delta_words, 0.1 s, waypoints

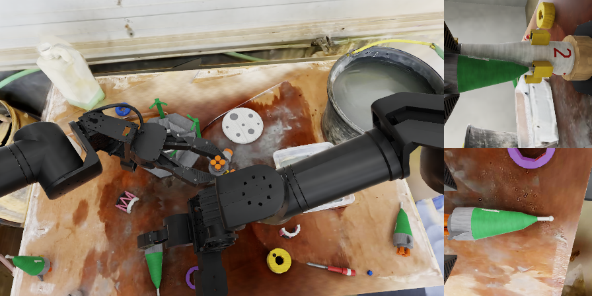R -142 696 99, -51 86 -2, -84 -50 -18, 67. L -12 571 231, 94 27 -23, 24 0 97, 41. Camera 761, 0 90 44, 100 0 0

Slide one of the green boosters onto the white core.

R right 0 tipaway 0 open 1 L down 3 tipnear 1 open 17
